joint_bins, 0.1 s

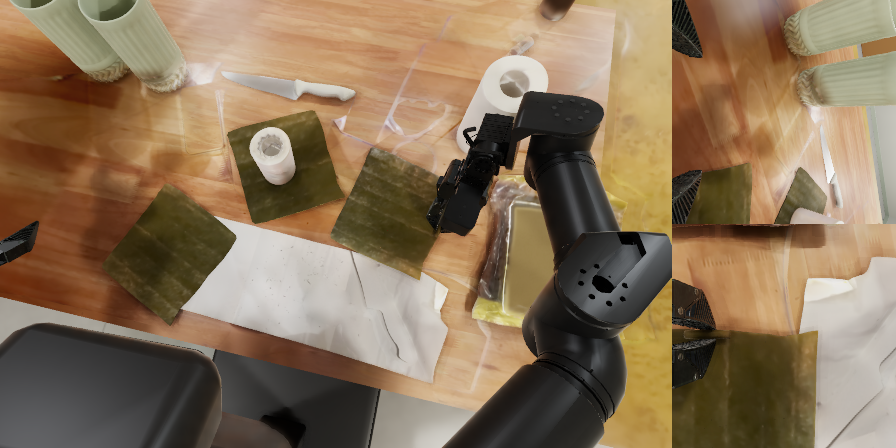R joints 104 -142 -85 -47 8 -70 73, 416 -283 17, -30 7 -95, 22 98 0, 8. L joints 47 16 61 -138 22 40 -58, 267 450 150, 76 -29 -59, -36 -93 -1, 95. Camera 184 -157 853, 22 9 -97, 22 -97 -4

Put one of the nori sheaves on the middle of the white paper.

128 128 128 128 128 128 128 0 128 128 128 128 128 128 128 255
